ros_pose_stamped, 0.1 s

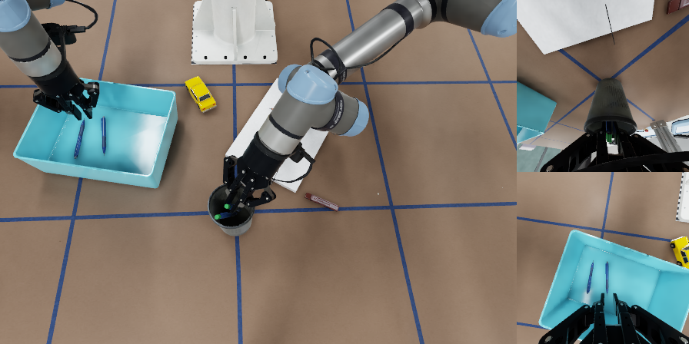R 383 -360 131, 0 0 -100, -14 99 0, 22. L 615 -19 118, 42 -48 -77, 75 66 0, 19. Camera 847 -9 802, -41 7 -91, 6 100 5
right_pose: {position: {x: 0.3826, y: -0.3601, z: 0.1306}, orientation: {x: 0.069, y: -0.998, z: -0.002, w: 0.000}}
right_gripper: {position: 0.0219}
left_pose: {position: {x: 0.6146, y: -0.0189, z: 0.1176}, orientation: {x: 0.387, y: 0.857, z: -0.139, w: 0.311}}
left_gripper: {position: 0.0192}

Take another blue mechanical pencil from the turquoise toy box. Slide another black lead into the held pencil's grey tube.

right_pose: {position: {x: 0.3827, y: -0.3603, z: 0.1307}, orientation: {x: 0.069, y: -0.998, z: -0.002, w: 0.000}}
right_gripper: {position: 0.0220}
left_pose: {position: {x: 0.6147, y: -0.0192, z: 0.1178}, orientation: {x: 0.387, y: 0.857, z: -0.139, w: 0.311}}
left_gripper: {position: 0.0253}
